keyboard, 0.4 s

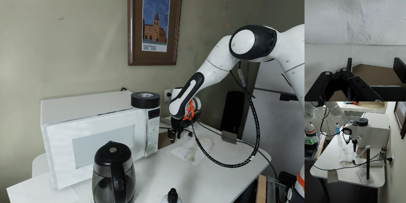R 168 512 832, 2 100 1, -71 2 -71, 69. Camera 551, 1 30 95, 100 -4 0

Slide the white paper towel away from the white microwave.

> f1 x1
